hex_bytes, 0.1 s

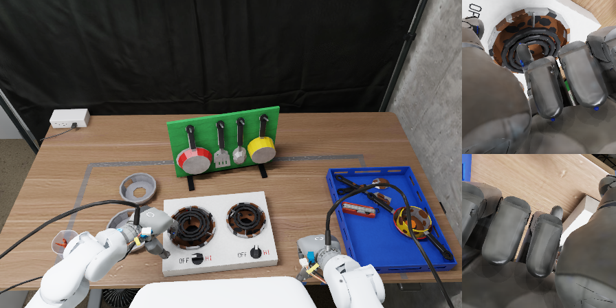R 191 888 380, 4 99 -10, -25 -8 -96, 47, tips -67 -134 234, -63 -192 235, -30 -144 134, -9 -147 130, 10 -154 122. L -172 888 446, 0 100 0, 15 0 99, 43, tips -64 142 225, -63 195 226, -30 153 127, -9 155 123, 10 161 115. Camera 1013, 0 75 66, 100 0 0

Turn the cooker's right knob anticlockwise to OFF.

6E37F27EE8087E174D79C8008008008008008008008008008008008008008008008008008008008008008708008008007FB80C801800800800800800800800800800
